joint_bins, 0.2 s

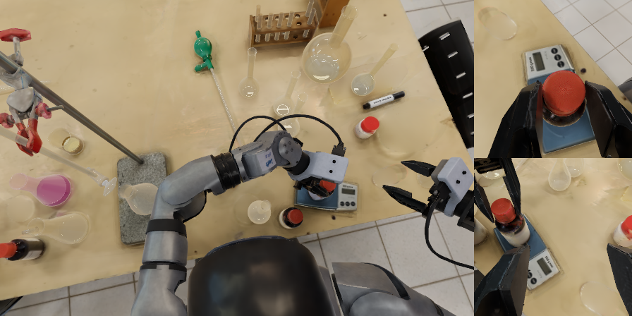R joints 56 -58 -58 -12 55 11 68, 150 -315 162, 66 50 -56, 60 -80 -1, 60. L joints -89 5 -73 21 -45 28 -49, 168 -198 103, -43 -65 -62, -84 55 0, 33. Camera 103 17 691, 27 -5 -96, -20 -98 0

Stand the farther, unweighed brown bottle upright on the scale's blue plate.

128 128 128 128 128 128 128 191 128 128 129 127 128 131 128 165
